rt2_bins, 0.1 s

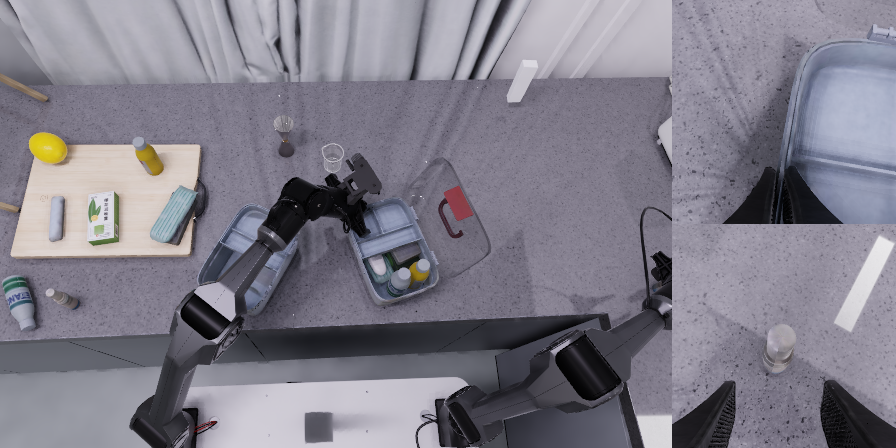R 228 -725 106, 25 -51 -82, -89 -46 2, 45. L 417 -108 89, 27 -53 -80, -89 -45 0, 5. Camera -1 0 1013, 38 -5 -92, -4 -100 4

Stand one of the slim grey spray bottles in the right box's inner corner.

0 128 128 128 128 128 128 137 128 128 128 128 128 128 255
